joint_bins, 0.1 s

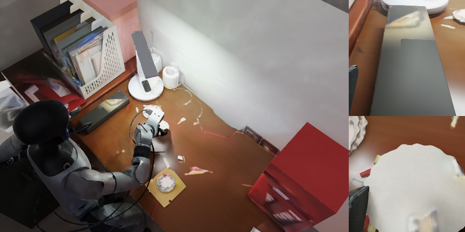R joints -54 -16 35 19 67 47 -39, 398 -25 49, 67 17 -72, 24 -97 -1, 66. L joints 47 27 2 -24 -25 -24 -4, 183 228 82, 99 -3 -14, -2 -100 1, 81. Camera -19 -541 1154, 38 39 -84, 71 -70 0

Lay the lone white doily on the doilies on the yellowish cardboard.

129 128 128 128 128 128 128 77 128 128 128 128 128 128 128 255
